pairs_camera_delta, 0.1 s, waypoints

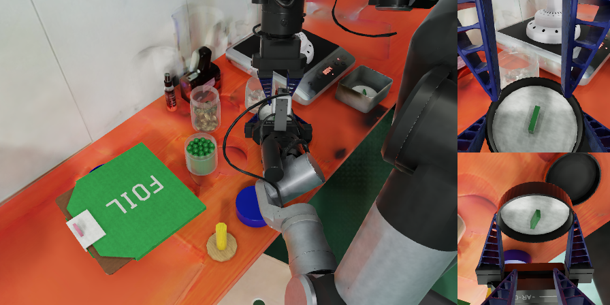R 117 -123 883, 0 83 56, 100 0 0, 38. L 119 -93 945, 3 -58 82, 100 2 -2, 92. Camera 772, 0 -64 -77

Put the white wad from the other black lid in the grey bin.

R: position x=+0 y=+5 z=+12 rotation rx=+0.0 ry=+3.4 rz=+7.3 grip=-9 | L: position x=+0 y=+0 z=+0 rotation rx=+0.3 ry=+0.1 rz=+0.1 grip=-18
